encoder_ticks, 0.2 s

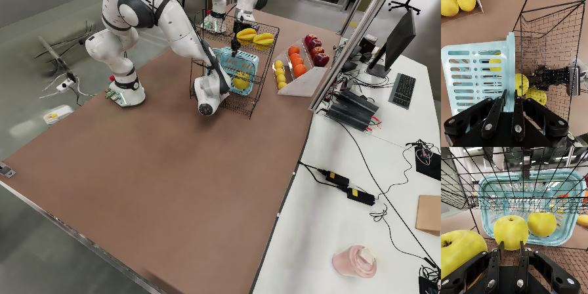R joints -5 34 13 -125 73 112 -156, 428 -226 71, -24 90 -35, 97 25 0, 41. L joints -31 36 -30 -84 11 128 -62, 437 -94 230, 1 -25 -97, 6 -97 25, 22. Camera 862 -1146 877, -22 53 -82, 88 47 7
1994,2432,2201,621,2873,3325,269,41,1699,2461,1709,1094,2175,3506,1340,22

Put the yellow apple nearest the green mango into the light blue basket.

2000,2481,2228,655,2912,3325,256,41,1694,2468,1720,1090,2183,3516,1322,0
